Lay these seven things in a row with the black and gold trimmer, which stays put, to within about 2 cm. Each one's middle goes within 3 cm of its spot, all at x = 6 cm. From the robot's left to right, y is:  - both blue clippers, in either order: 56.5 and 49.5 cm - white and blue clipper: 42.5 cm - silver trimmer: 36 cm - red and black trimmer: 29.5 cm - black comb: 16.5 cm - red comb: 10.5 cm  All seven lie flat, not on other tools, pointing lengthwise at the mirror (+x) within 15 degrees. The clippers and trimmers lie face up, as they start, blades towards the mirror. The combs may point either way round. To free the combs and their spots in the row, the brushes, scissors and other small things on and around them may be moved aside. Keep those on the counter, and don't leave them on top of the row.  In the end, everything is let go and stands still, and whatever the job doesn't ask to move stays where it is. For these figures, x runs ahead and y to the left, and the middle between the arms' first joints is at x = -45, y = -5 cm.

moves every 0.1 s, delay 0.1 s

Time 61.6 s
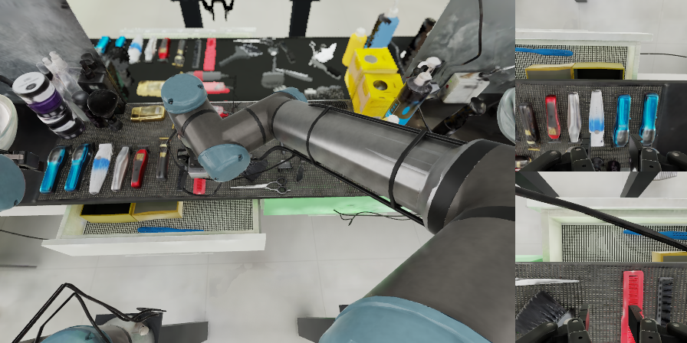C561 R477659342499599513400500496045 L376631326499594534400500496046

R608462477520500500500
R601466478518500500500
R582473482514500500500
R565479485510500500500
R543487490506500500500
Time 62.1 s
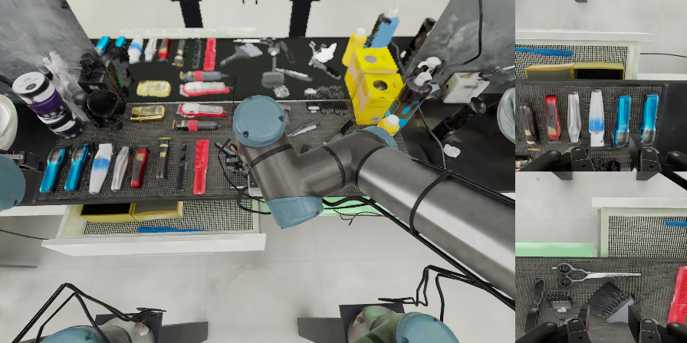C561 R507649336498595531400500496045 L376631326499594534400500496046

R526492494504500500500
R514496496
R507498498
R503499499
hold
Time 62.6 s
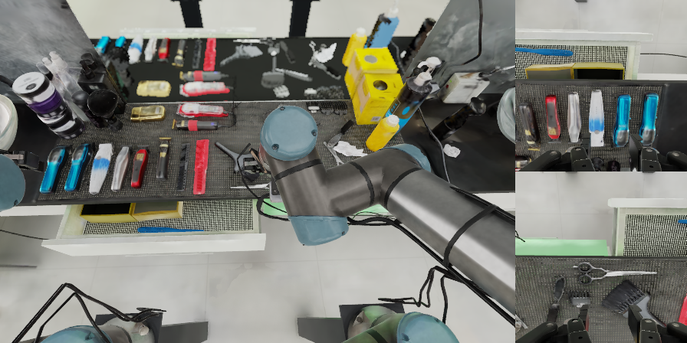C561 R513647334498594534400500496045 L376631326499594534400500496046

hold
hold
hold
hold
hold
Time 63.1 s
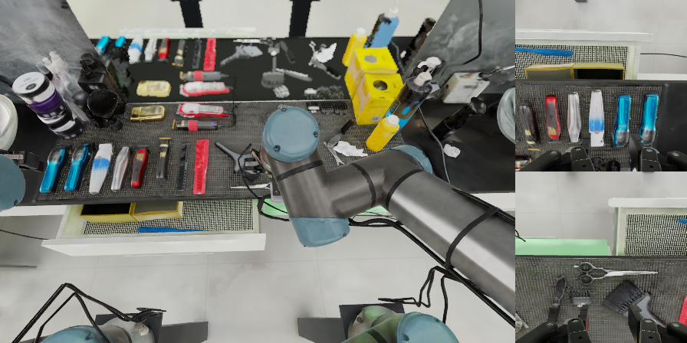C561 R513647334498594534400500496045 L376631326499594534400500496046

hold
hold
hold
hold
hold
